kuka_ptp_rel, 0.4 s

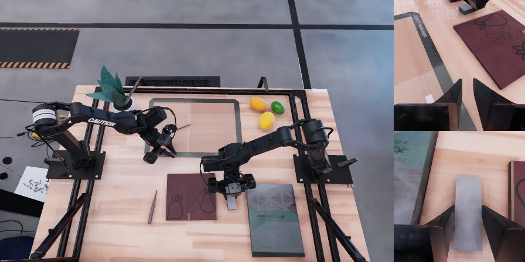R joints 5 117 70 -44 -33 -93, -120 -125 18, -54 -7 -84, -12 99 0, 33. L joints 23 92 39 -3 36 37, 35 109 60, -37 -64 -68, -89 46 5, 14. Camera -311 10 1001, 43 0 -90, 2 -100 1

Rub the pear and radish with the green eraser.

R: PTP_REL {A1 0.11, A2 -4.14, A3 0.79, A4 -2.05, A5 -0.11, A6 4.63}
R: GRIP(0.0)
L: PTP_REL {A1 -6.22, A2 17.84, A3 22.16, A4 -19.65, A5 12.50, A6 27.17}
L: GRIP(4.7)
